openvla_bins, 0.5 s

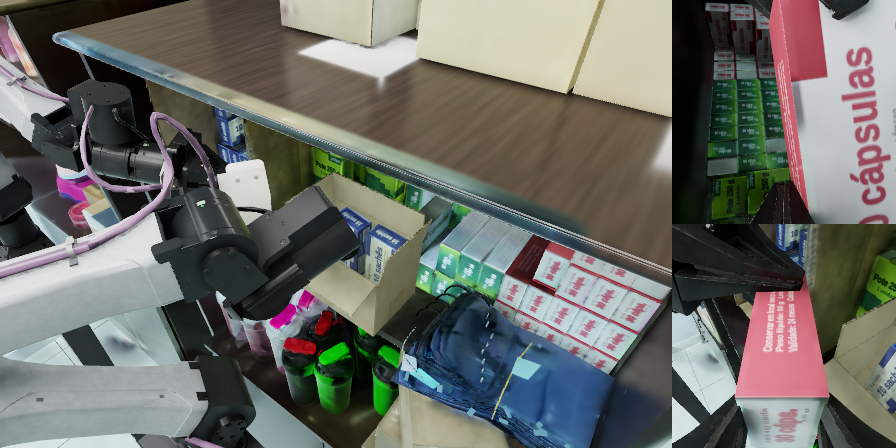R -115 7 560, -25 -28 93, 96 -18 20, 34. L -139 -64 615, 98 18 7, -18 75 63, 0. Camera 611, -1 -76 -65

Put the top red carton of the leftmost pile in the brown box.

129 129 128 125 128 129 84 135 151 133 124 131 121 1
